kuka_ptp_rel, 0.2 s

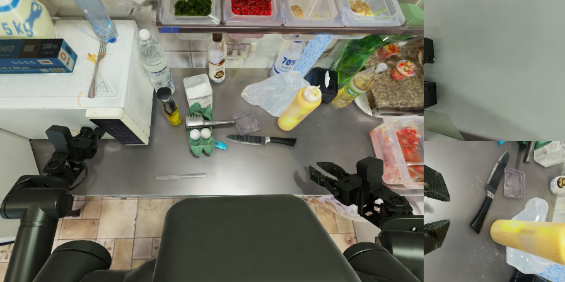R joints 50 -22 -43 -156 -23 61 35, 267 -341 142, 62 25 -74, 37 -93 0, 29. L joints 33 38 27 -119 36 27 -7, 446 448 118, 89 -5 -46, -10 -99 -9, 10. Camera 131 25 813, 32 -1 -95, 0 -100 1

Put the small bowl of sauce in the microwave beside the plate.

R: GRIP(29.8)
L: PTP_REL {A1 -5.44, A2 3.18, A3 -3.99, A4 6.07, A5 -0.68, A6 -2.00, A7 -3.32}
L: GRIP(0.0)
